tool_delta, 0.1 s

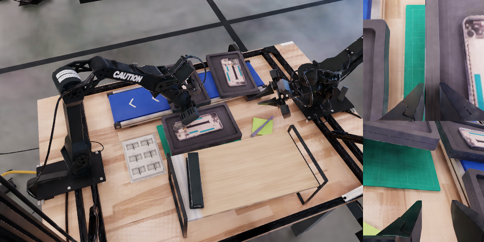R 290 793 692, -89 45 0, -15 -30 94, 23. L 43 798 651, 55 82 16, 28 0 -96, 11. Camera 894, 0 80 60, 100 0 0

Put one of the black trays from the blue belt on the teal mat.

R500500500500500500499 L492500510499500500489
